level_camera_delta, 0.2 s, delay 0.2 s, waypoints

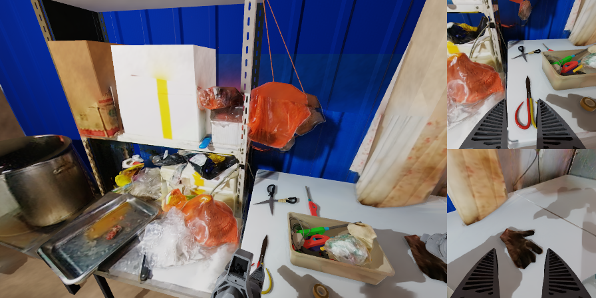R 683 510 351, 66 62 43, 55 -1 -83, 97. L 80 543 330, 31 57 76, 93 0 -38, 59. Base. Camera 662, 0 44 90, 100 -1 0

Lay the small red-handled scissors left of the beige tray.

done
